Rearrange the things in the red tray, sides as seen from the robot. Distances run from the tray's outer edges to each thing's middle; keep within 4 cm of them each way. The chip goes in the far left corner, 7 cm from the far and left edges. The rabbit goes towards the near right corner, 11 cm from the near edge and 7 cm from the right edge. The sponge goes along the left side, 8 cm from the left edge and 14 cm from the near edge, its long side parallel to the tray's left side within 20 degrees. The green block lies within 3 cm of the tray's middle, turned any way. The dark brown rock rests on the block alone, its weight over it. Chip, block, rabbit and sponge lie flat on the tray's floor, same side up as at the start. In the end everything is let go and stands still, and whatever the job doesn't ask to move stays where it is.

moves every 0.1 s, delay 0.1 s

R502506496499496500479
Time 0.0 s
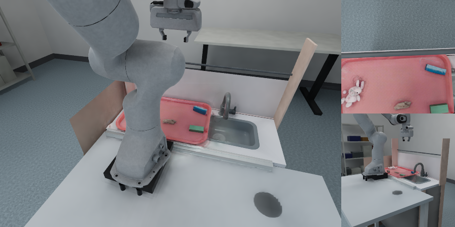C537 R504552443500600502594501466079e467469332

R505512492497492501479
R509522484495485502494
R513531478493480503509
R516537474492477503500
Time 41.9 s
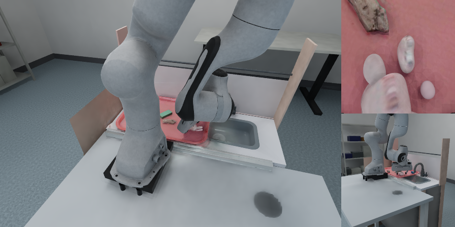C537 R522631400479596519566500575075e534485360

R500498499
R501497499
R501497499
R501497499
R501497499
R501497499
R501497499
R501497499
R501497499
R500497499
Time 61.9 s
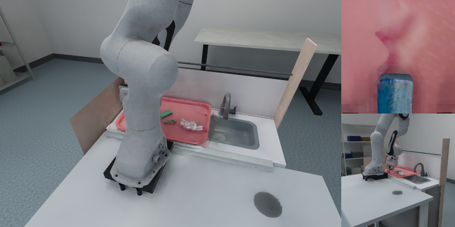C537 R464631426497600493595501470055e508482409

hold
hold
hold
hold
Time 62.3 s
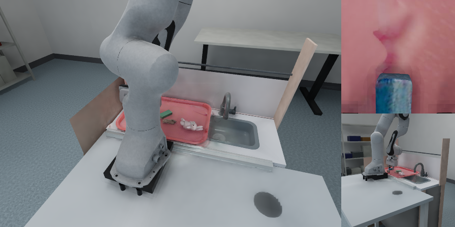C537 R464632426498600493595500470055e507483409

hold
R500496499
R500493499
R501485498500499501500
R501478496501497501500
R504474493503492502500
R509471489505489501500
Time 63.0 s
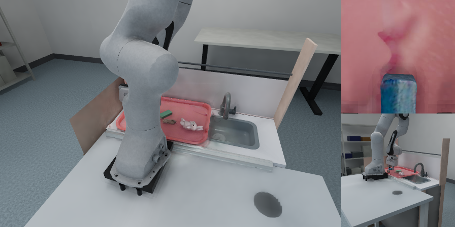C537 R463631427496600492596501471055e507482408

R514473486506487500495
R516476485506486500495
R520479483507481500500
R524481481507477500500
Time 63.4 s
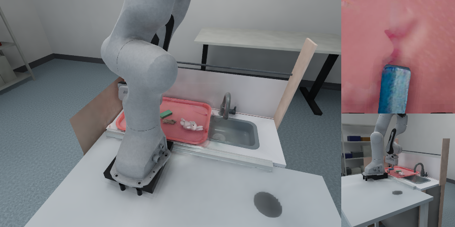C537 R464626425495600497598505483047e504477403

R531485480506475500500
R536489479505474500500
R542493479503473499500
R545496479501473498500
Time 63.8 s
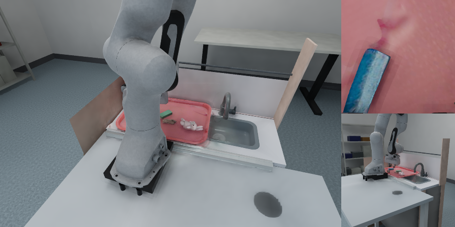C537 R472625421495600501600505508048e506475399

R548497481500473498500
R548497484499473498500
R534495490500481499500e494492489
R534493494500481499500
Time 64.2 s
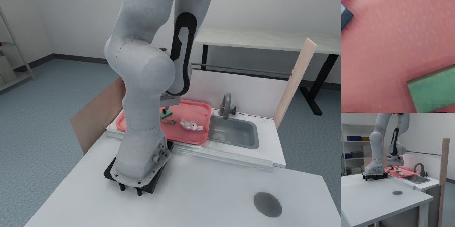C537 R487627416497600498594504533048e510476396

R534491497499478498500
R538488500498474498500
R540484502498473498500
R538479503499472498500
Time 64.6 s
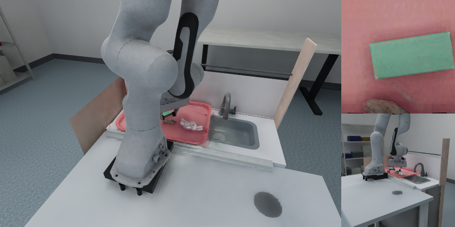C537 R499629413499600493585505552048e510476395

R536474500498471499500
R534470499498471500500e466471456
R534468496498470501500e462471454
R532467495498469503500e460472455
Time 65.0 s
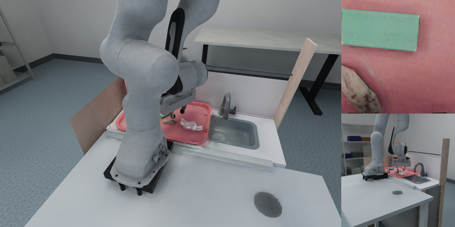C537 R509627415501599489571507571048e507473392

R530468494499468505500e459475459
R526470495500467507500e459478466
R522473495502467509500e461481473
R517477496503467511500e465485480
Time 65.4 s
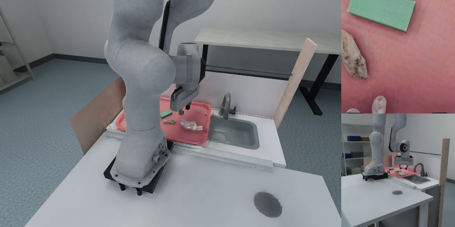C537 R516622417498599487551512585048e503469386

R513481497505468513500
R509485497507469515500
R507488498509470516500
R505492500511472517500
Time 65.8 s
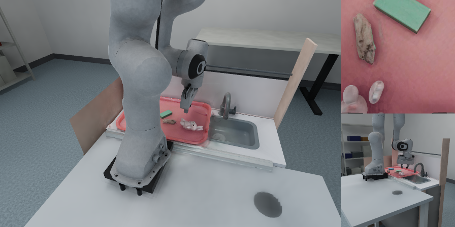C537 R518620417489599488527515595048e499467384

R504495503512474517500
R505496503510482512500
R503499504509486511500
R500503504509488511500
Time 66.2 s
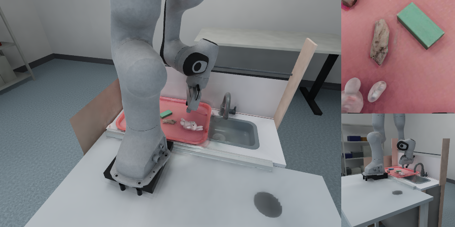C537 R519619418475597492502509600048e499467383

R498505504509489511500
R500504504508493508500
R502503503506497505500
R503501501504499502500
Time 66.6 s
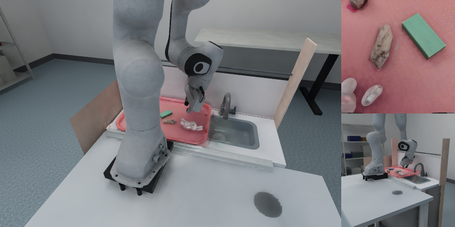C537 R518620419467594494491503600048e503468383

R502499500503500501500
R502498500503500500500
R503497500503500500500
R503497499
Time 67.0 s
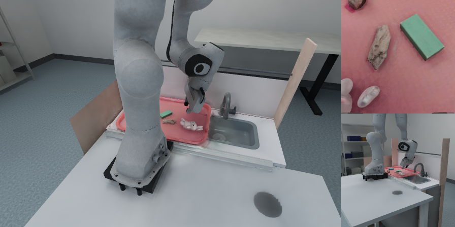C537 R518621419466594495490502600048e504469383

R504497498
R503498498
R501498499
R500498500
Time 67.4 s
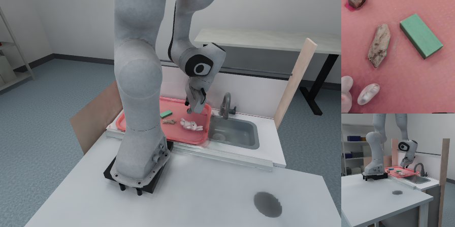C537 R518621419465594497490500600048e505469382

hold
R500498499
R501498499
R501498499
R501499499
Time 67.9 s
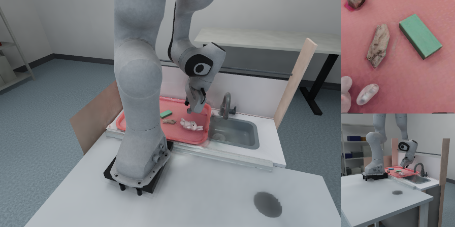C537 R518620419465594497490500600048e504469382

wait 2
R499500498
R498500498
R498500498
R498500498
hold
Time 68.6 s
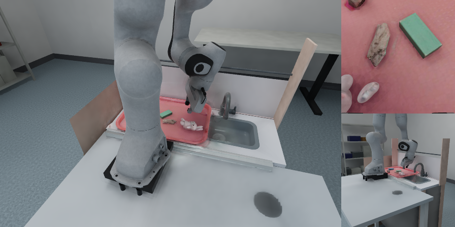C537 R519620419466594497490500600048e504469382

hold
hold
hold
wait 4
R497500500498501496507
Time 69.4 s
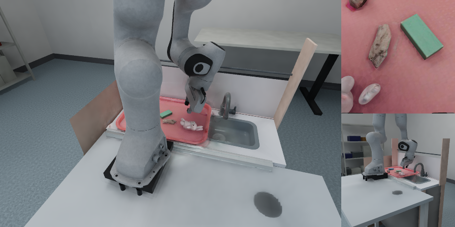C537 R518620419466594497490500599048e503468382

R493500500496502492507
R486500499493504486505
R480499498491504482500
R476498496491506479500
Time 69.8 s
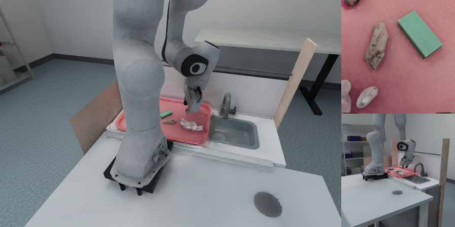C537 R516620420474596494493504600054e501468384

R475497495492507478500
R474497493495509477500
R474498492498511477500
R473503488501512476500
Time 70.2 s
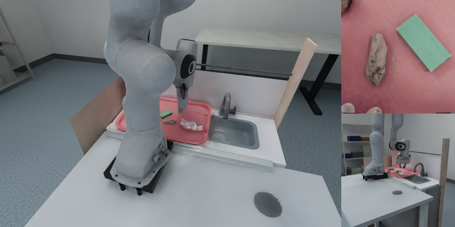C537 R509620419494599487501513599054e495467386

R471508483504514475500
R473516479506514475500e505511530
R476522476507514476500e507515539
R482527476508513477500e508518545
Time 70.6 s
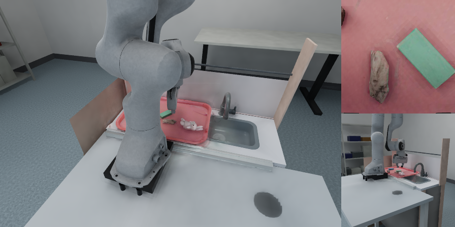C537 R502620417506599488509512599054e493467386

R489530476508511478500e509521550
R496531479507509481500e510522550
R502533483506508484500e513524553
R506534489505506488500e515526553
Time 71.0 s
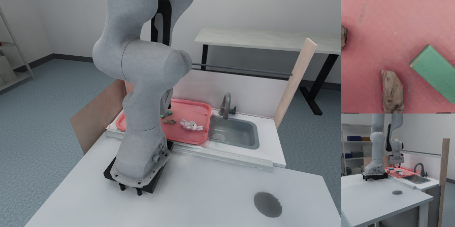C537 R496621413519598491518505598054e492468389

R508533494503504492500e516526551
R508530499501502496500
R508527503
R508524504
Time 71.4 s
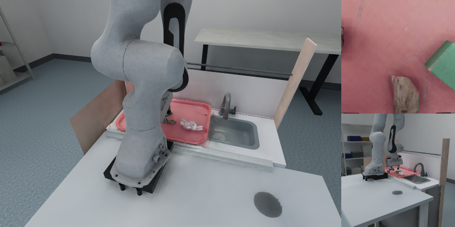C537 R496627409526597495523499597054e494471397

R508520504
R507518503
R507516503
R507514503
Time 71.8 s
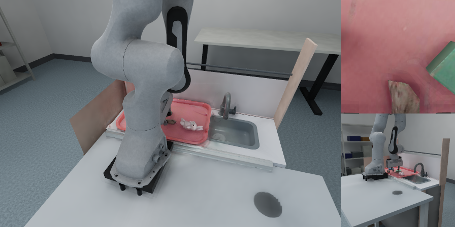C537 R496629410526597494523500597054e495473401

R507513503
R507513502
R507513502
R505512501
